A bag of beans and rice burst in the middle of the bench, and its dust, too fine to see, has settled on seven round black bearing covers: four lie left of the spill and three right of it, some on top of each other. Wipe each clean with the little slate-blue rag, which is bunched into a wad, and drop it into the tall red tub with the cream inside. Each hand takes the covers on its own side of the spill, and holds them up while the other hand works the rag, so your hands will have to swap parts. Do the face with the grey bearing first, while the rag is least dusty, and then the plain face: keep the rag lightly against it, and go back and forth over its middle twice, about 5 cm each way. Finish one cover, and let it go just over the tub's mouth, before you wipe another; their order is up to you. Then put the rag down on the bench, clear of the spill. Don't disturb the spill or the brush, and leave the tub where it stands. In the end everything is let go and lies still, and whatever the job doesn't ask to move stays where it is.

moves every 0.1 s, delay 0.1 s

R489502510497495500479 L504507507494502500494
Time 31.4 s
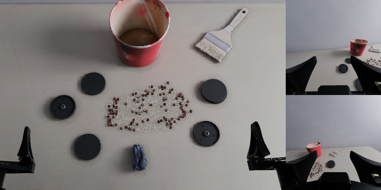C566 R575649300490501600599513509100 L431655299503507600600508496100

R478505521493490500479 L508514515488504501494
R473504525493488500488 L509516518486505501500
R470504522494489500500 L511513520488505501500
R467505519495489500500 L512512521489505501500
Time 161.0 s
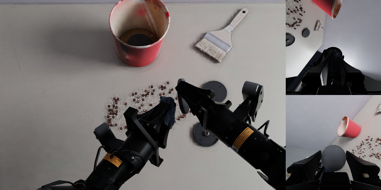C566 R527646316434522572534594503074 L518646306558512581469412535026

L509501505
L509501504
L506502503
L504502501
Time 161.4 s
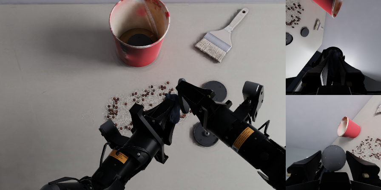C566 R528646316434522572535594503074 L521646308557512581468412536026

L503501500
L503501499
L502501499
L502501499
L502501499
L502500499
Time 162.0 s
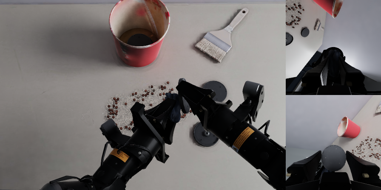C566 R528646316434522572535594503074 L521646308557513581469412536026

hold
hold
hold
hold
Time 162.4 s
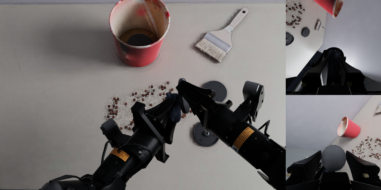C566 R528646316434522572535594503074 L521646308558514581469412537026

L502502508
L503505516
L506509527
L507512535
L506510529
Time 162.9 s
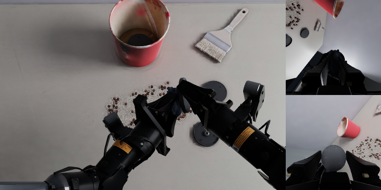C566 R528646317435522573534594502074 L523649316558514580469413538026

R498500499 L504507524501500499490
L503508521
L501503505
L499496489
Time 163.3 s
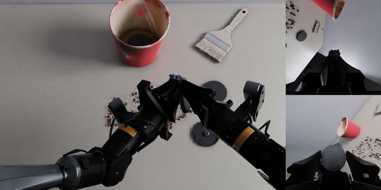C566 R528646317435522573534594502074 L524651322558513580469413537026

L496490474
L494486462
L493484463
R501502501 L492483467
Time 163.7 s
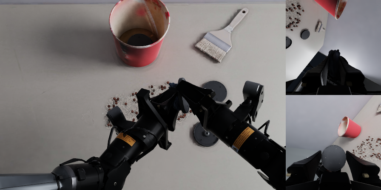C566 R527645316434520572533594504074 L523651313558516580470413540026

R502503501 L493481471503499499490
R502503501 L496488488503499499490
R502503501 L499496506
R502503501 L503502523
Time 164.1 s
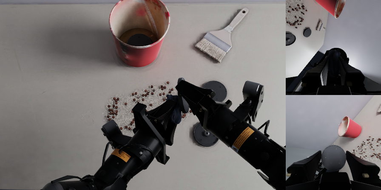C566 R527645316434520572533594504074 L522648308558515580470413538026

R501503501 L505507535
R501502501 L506509535
L506509531
L505507528
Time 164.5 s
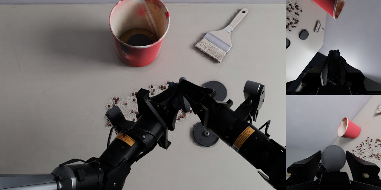C566 R528646317435521573534594503074 L524651319558514580470412537026

L501500509
L498495491
R498500499 L495489475
L493484463
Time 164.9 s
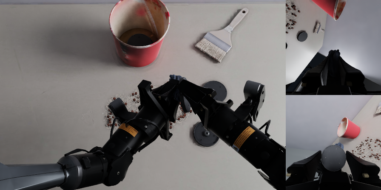C566 R528646317435522573534594503074 L524652321558515580469413538026

L491483464
L491482468502498498490
L492481471503499498490
L484489477
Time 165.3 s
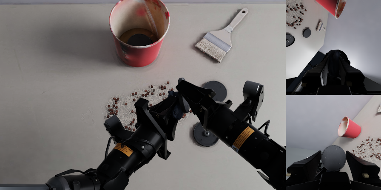C566 R527645316434521572534594504074 L522648309558515580469413539026

L476495483
R501505497504498493490 L477504492504506504490
R501510494509495486490 L480513501506511508490
R503516490512493481490 L486518507507516511490
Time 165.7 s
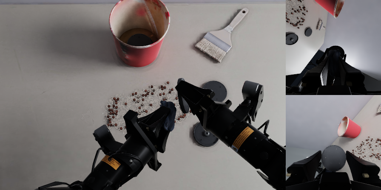C566 R527647316434522571538592507074 L517648305563514577474411537026

R504520487513492478490 L490521509507519513490
R506521486514492478490 L491519508506520514490
R507520485514491479490 L492517507506520514490
R508520485514491479490 L493515503507519515490
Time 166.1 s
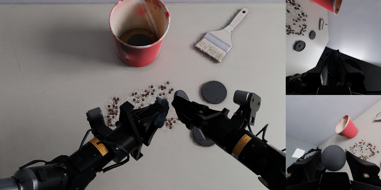C566 R528653312432529568555581520074 L514654308574518564493406534026

R507520485514490479490 L494513500509518516490
R506519488515490480490 L496507499520515520490
R505518491515490480490 L498501499531513522490
R502515494515489481490 L498496501543512526490
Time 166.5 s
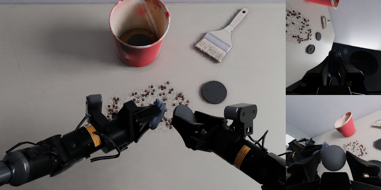C566 R529661307431536563569561540074 L513659308582527551523404515026

R501513497515489481490 L498495501550513530490
R500509498519488480490 L498495501555514533490
R501505499523488478490 L498495502557515535490
R502503500525487477490 L499495501558516535490
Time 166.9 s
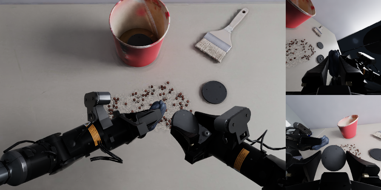C566 R529663305431538561572539558074 L513659309582527551549421463026

R502502501526487477490 L499495501558516535490
R500505502522487479490 L499495501557515534490
R497507502519487480490 L499494501555515533490
R496509503516487482490 L499494501550513529490
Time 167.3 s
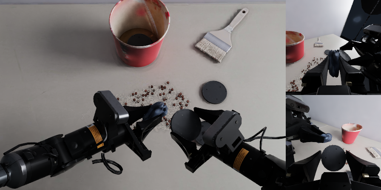C566 R528665305431540560566501576074 L513659309582528551554494416026

R495508504515487483490 L498494501546512526490
R495507504515487484490 L501498494533513520490
R495506504515486484490 L504502487522514516490
R497505502515486485490 L505506481512516513490
